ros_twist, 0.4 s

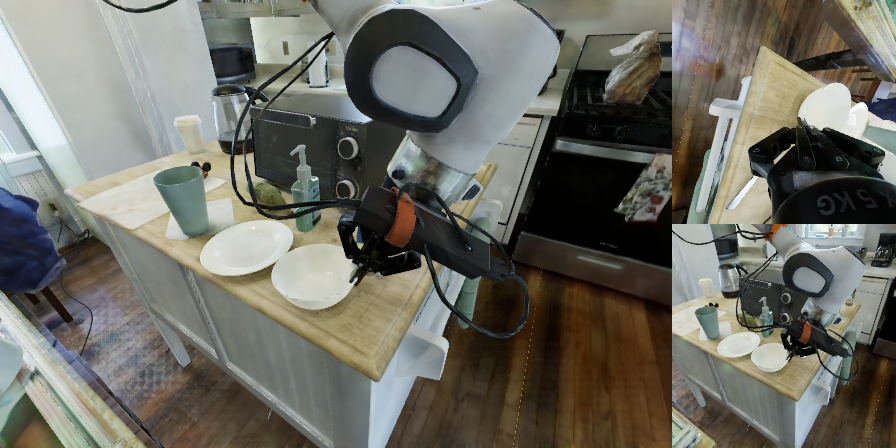R 390 -344 42, -16 40 -90, -30 85 43, 4. Camera 98 -504 350, 70 46 -54, 53 -85 -4

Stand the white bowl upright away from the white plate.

twist: {linear: {x: 0.000, y: -0.001, z: 0.000}, angular: {x: 0.00, y: 0.00, z: 0.00}}
gripper: {position: 0.000}
